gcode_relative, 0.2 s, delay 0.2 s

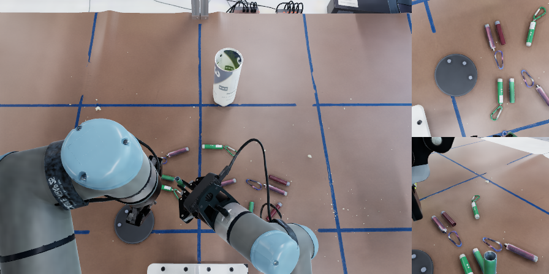R 309 31 114, 51 59 -63, 76 -65 0, 11. L 272 91 210, 0 0 -100, 96 -28 0, 22. Camera 186 -20 795, 35 -1 -94, -2 -100 1

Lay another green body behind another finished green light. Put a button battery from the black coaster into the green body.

T1 G91 G1 X8.0 Y-3.0 Z-3.6 A-2.0 B3.1 C-7.3 S0.0
T2 G91 G1 X-3.3 Y8.9 Z-5.4 A0.0 B0.0 C0.0 S22.7
